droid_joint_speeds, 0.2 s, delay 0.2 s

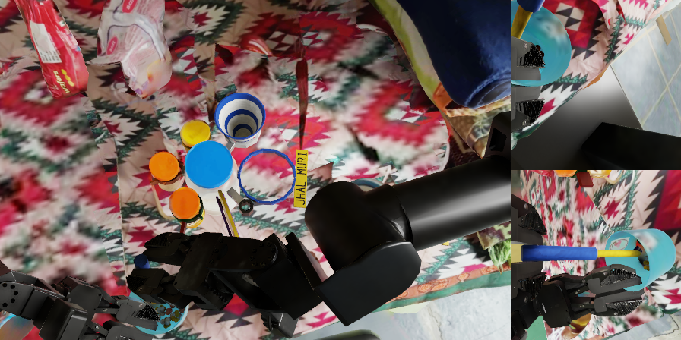R joints -64 -37 90 -131 85 -24 43, 295 137 203, 33 71 -63, -79 56 22, 19. L joints -69 70 -112 -102 15 -25 -50, 216 175 67, -36 -61 -70, -82 57 -8, 7. Camera 158 6 865, 34 -8 -94, -23 -97 0

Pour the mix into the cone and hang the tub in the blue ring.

[0.07, -0.03, 0.06, -0.07, 0.09, 0.03, 0.04, 1.00, 0.00, 0.00, 0.00, 0.00, 0.00, 0.00, 0.00, 1.00]
